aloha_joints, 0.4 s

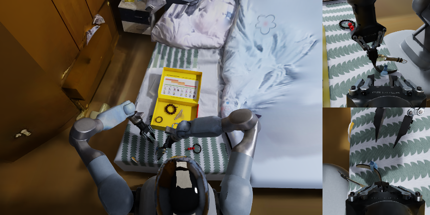R joints 34 69 -102 97 86 -25 -12, 357 59 39, -11 43 -90, 97 -13 -19, 3. L joints -31 -49 95 -74 -51 -15 72, 387 128 100, -46 -53 -71, -85 49 19, 34. Camera -14 37 1267, 50 3 -87, 2 -100 -2
[-0.536, -0.864, 1.654, -1.290, -0.896, -0.261, 1.253, 0.33, 0.600, 1.206, -1.773, 1.696, 1.506, -0.440, -0.206, 0.03]

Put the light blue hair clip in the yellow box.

[-0.463, -0.855, 1.648, -1.245, -0.928, -0.344, 1.275, 0.35, 0.638, 1.258, -1.821, 1.648, 1.438, -0.394, -0.316, 0.00]
